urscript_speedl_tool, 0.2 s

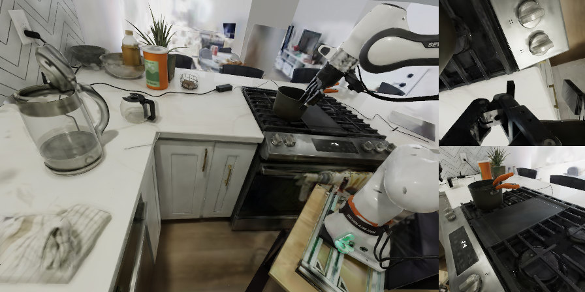R 387 265 671, -22 96 20, -27 14 -95, 58. Camera 467, 10 62 78, 99 -15 0

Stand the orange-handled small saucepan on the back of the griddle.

speedl(in_tool([0.030, -0.089, -0.048, -0.09, -0.08, -0.12]), a=5)
rq_move(90)
